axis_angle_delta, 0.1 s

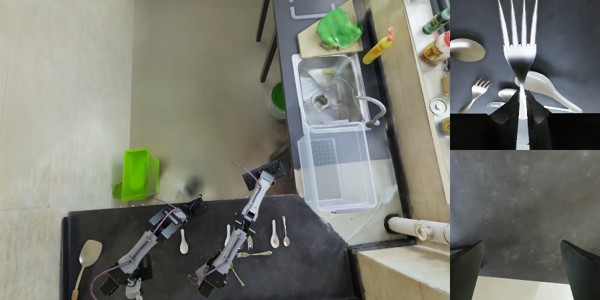R 125 -480 133, 28 -3 -96, -19 -98 -2, 86. L 268 -127 59, -2 4 -100, -98 -22 1, 7. Camera -5 -1 1348, -16 7 -99, 41 91 0

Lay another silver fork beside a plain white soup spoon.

right position: 0.0 0.0 0.0; rotation: -0.93 -0.36 -0.05 0.1; gripper: 8.7
left position: -3.4 -1.6 1.2; rotation: -0.13 0.10 0.99 14.2; gripper: 0.0
